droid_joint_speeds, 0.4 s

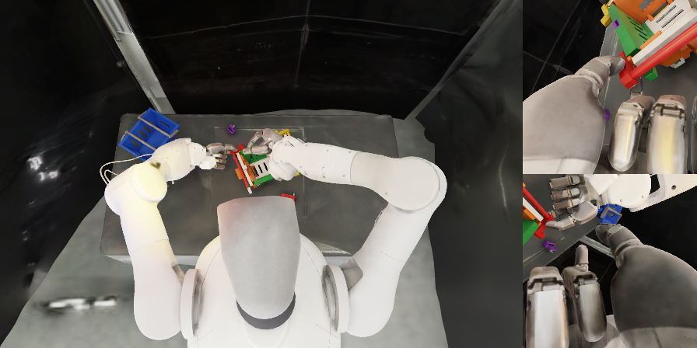R joints 133 -24 -46 109 11 -30 -25, 456 37 270, -2 74 -67, -74 44 51, 23, tips -47 -77 197, -44 -107 197, -25 -77 96, -5 -80 91, 13 -87 82. L joints 100 -21 -63 65 63 15 -19, 525 91 91, 12 -98 -17, -6 16 -98, 15, tips -42 83 193, -42 107 193, -25 77 98, -4 79 93, 14 85 83. Camera 47 2 1210, 32 -1 -95, -3 -100 0

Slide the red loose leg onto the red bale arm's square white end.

[0.00, 0.00, 0.00, 0.00, 0.00, 0.00, 0.00, 0.74, 0.000, 0.000, 0.000, 0.000, 0.000, 0.000, 0.000, 0.000, 0.000, 0.000, 0.000, 0.000, 0.000, 0.000, 0.000, 0.01, 0.00, -0.01, 0.03, 0.00, 0.00, 0.02, 1.00, 0.000, 0.000, 0.000, 0.000, 0.000, 0.000, 0.000, 0.000, 0.000, 0.000, 0.000, 0.000, 0.000, 0.000, 0.000]
